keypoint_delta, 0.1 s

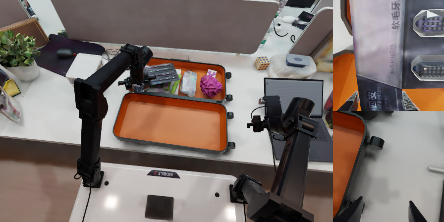R 386 655 354, -4 83 56, 100 1 7, 48. L -124 728 566, -7 99 10, 96 4 26, 39. Camera 842, 2 85 52, 100 -2 0

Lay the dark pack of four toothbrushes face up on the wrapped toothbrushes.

R500500500495500499504500500 L484507562477498489551502522
